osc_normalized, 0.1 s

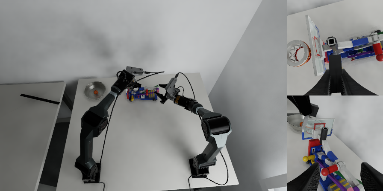R 419 -103 205, 64 72 -28, 77 -58 26, 56. L 446 77 220, 49 -2 -87, -19 -98 -8, 14. Camera -187 15 1029, 57 -2 -82, -4 -100 -1

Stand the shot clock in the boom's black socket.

[0.000, 0.000, 0.000, 0.000, 0.000, 0.000, -0.20, 0.056, 0.002, -0.011, -0.041, -0.022, 0.044, 1.00]
